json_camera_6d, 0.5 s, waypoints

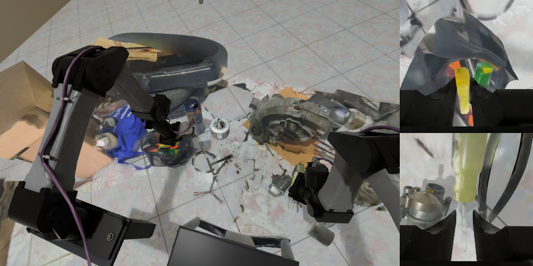R 382 232 724, 20 -5 98, 91 38 -17, 24. L -116 44 810, 47 47 75, -5 86 -50, 19. Camera 821, -15 -48 -86
{"right": {"position": [0.382, 0.232, 0.724], "rotation": [0.361, -0.925, -0.121, 0.911, 0.377, -0.168], "gripper": 0.024}, "left": {"position": [-0.116, 0.044, 0.810], "rotation": [0.882, -0.197, -0.428, -0.053, 0.862, -0.504], "gripper": 0.019}}

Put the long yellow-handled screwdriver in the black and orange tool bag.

{"right": {"position": [0.382, 0.235, 0.728], "rotation": [0.367, -0.925, -0.100, 0.911, 0.379, -0.160], "gripper": 0.000}, "left": {"position": [-0.112, 0.037, 0.812], "rotation": [0.878, -0.189, -0.440, -0.058, 0.870, -0.489], "gripper": 0.032}}
